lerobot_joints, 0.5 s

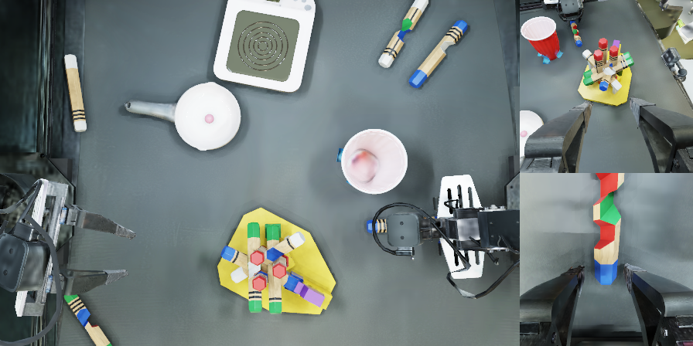R joints 4 -10 58 1 41 1, -21 -269 17, 0 0 -100, 100 7 0, 37. L joints -13 -53 53 5 32 -6, -52 200 258, -16 -84 -53, -98 19 0, 37. Camera 7 -5 863, 7 6 -100, 0 -100 -6
{"right_j1.pos": 4.4, "right_j2.pos": -10.5, "right_j3.pos": 58.4, "right_j4.pos": 1.0, "right_j5.pos": 41.1, "right_j6.pos": 0.9, "right_grip.pos": 60, "left_j1.pos": -12.7, "left_j2.pos": -53.4, "left_j3.pos": 53.5, "left_j4.pos": 5.2, "left_j5.pos": 31.6, "left_j6.pos": -6.0, "left_grip.pos": 59}

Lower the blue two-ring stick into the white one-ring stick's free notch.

{"right_j1.pos": 4.4, "right_j2.pos": -10.4, "right_j3.pos": 58.6, "right_j4.pos": 1.0, "right_j5.pos": 40.8, "right_j6.pos": 0.8, "right_grip.pos": 0, "left_j1.pos": -12.7, "left_j2.pos": -53.4, "left_j3.pos": 53.5, "left_j4.pos": 5.2, "left_j5.pos": 31.6, "left_j6.pos": -6.0, "left_grip.pos": 60}
